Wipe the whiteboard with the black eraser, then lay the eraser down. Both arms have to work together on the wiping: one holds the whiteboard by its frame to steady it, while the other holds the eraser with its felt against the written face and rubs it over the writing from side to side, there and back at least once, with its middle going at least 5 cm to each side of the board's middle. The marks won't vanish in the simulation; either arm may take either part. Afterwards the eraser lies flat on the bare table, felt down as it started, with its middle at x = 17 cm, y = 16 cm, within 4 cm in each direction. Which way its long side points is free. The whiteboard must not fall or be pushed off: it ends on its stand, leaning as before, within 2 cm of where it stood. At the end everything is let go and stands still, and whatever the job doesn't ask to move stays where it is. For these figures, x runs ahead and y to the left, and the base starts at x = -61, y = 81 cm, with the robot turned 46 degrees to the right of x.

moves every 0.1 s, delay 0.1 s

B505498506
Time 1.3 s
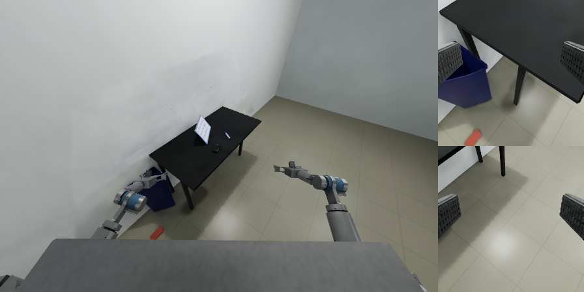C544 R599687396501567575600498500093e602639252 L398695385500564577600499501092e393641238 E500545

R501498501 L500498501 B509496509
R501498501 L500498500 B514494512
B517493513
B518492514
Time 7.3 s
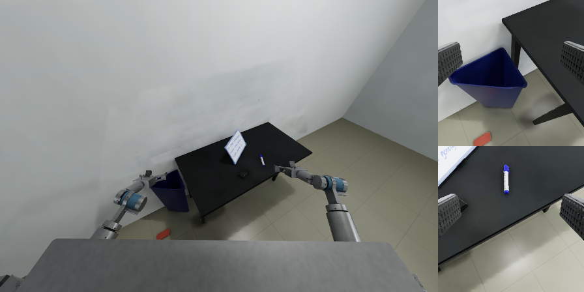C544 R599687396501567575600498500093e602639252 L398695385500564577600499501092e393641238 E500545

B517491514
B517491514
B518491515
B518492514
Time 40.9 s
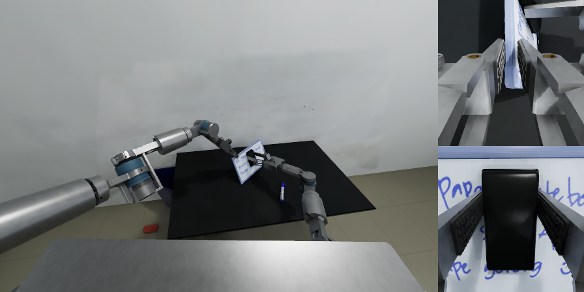C544 R548676410442539572577499564051e578632271 L523667398553581525565480426013e430580314 E500545

R488502491
R487502490
R488502490
R487502489
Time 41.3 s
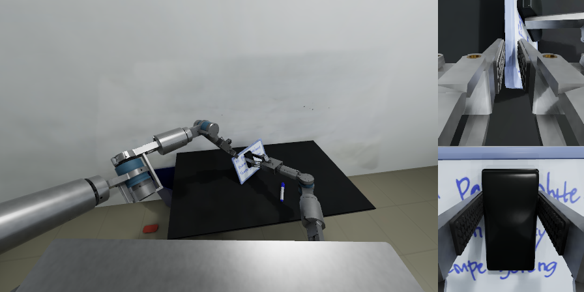C544 R544676407442539572577499563051e575633268 L523667398553581525565481426013e430580314 E500545

R487502489
R487503490
R490502493e502505490
R493502494e505505492
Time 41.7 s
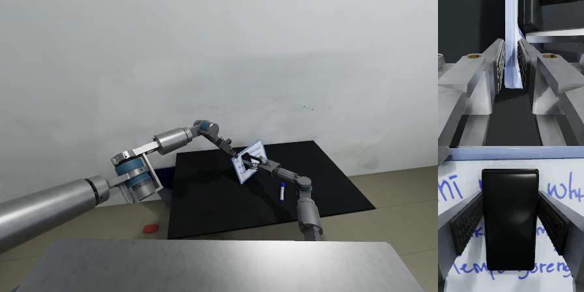C544 R539676403442538572577499563051e572634264 L522667399552581525564481426013e430580314 E500545

R495502495
R499499494 L499500503
R504497492 L497500507
R503498489498500498490 L499499505499499500540
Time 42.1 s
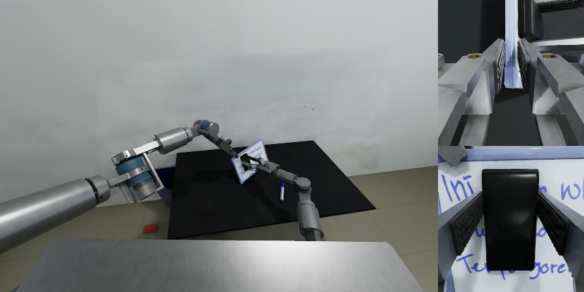C544 R537676401441539571577499564051e573635261 L523667399553581524563481425013e431579314 E500545

R501499487495500495490 L500500502499498500540
R500499485494499494490e507504493 L500501502499499500540
R500500491497499496490e508504496 L500500502499499499521
R501502492497499496490e506497497 L499502501499498499507
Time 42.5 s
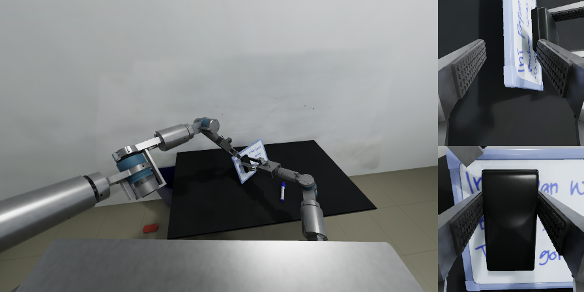C544 R537673395443546568576500565051e573636258 L523665399553581524563481425055e433575314 E500545

R501499488494500495490e503494498
R501497486494499494490 Le498505498
R501498492497499496490 Le498506499
R501499492497500496490 L498496501500499500535e493509500
